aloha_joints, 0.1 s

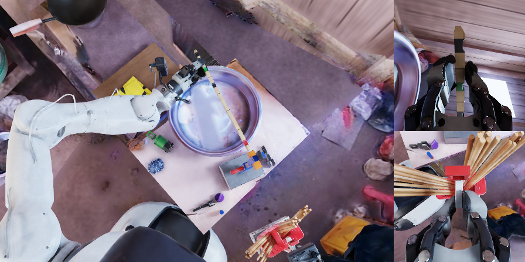R joints -33 32 20 -137 -16 -31 20, 264 -301 248, 38 52 -77, 81 -58 1, 11. L joints 16 -45 14 -81 -89 -36 20, 630 215 217, 97 -25 -6, 10 16 98, 15. Camera 236 -1 1176, 19 12 -97, 51 -86 0
[0.285, -0.792, 0.249, -1.409, -1.551, -0.631, 0.356, 0.12, -0.576, 0.558, 0.344, -2.386, -0.286, -0.543, 0.351, 0.09]

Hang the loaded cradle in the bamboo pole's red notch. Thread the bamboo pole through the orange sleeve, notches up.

[0.283, -0.788, 0.258, -1.438, -1.532, -0.634, 0.385, 0.00, -0.576, 0.558, 0.344, -2.386, -0.286, -0.543, 0.351, 0.00]
